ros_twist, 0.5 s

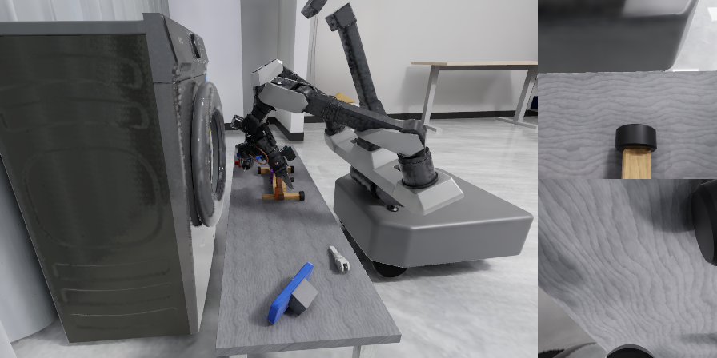R 394 -154 363, 25 62 -75, -93 37 -1, 33. L 257 82 363, -50 0 -86, 5 100 -3, 41. Camera 451 1023 770, -12 -92 -37, -99 13 -1

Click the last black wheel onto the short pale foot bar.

right_twist: {linear: {x: -0.029, y: 0.150, z: 0.033}, angular: {x: -0.47, y: -0.75, z: 0.62}}
right_gripper: {position: 0.000}
left_twist: {linear: {x: 0.054, y: -0.008, z: 0.143}, angular: {x: -0.28, y: 0.27, z: 1.08}}
left_gripper: {position: 0.047}
